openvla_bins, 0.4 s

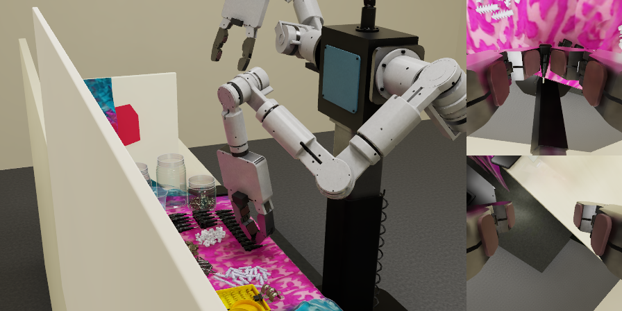R -18 -346 2322, -29 92 25, -84 -37 40, 101. L 69 234 1759, 19 86 48, -65 -26 72, 18. Camera 870, 0 -94 -34

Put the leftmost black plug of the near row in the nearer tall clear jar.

128 128 128 128 128 128 255 124 112 128 128 128 128 44
